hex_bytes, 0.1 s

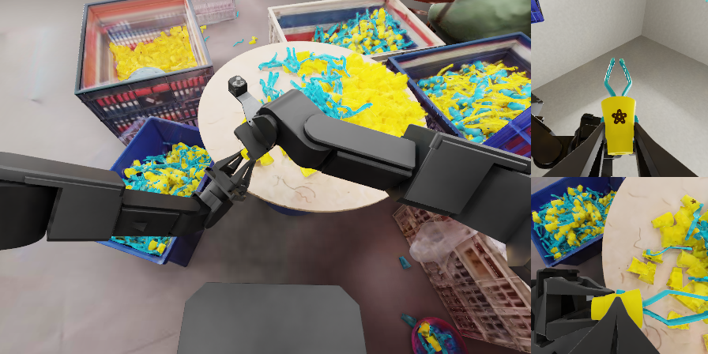R -30 405 321, -35 85 40, 75 0 66, 0. L -40 444 306, 64 -45 62, -70 0 72, 27. Base. Camera 596, 0 87 49, 100 0 0

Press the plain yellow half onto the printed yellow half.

8318097887FF7EE80FFFF80A7F07FA80480C7EEFFF800800800
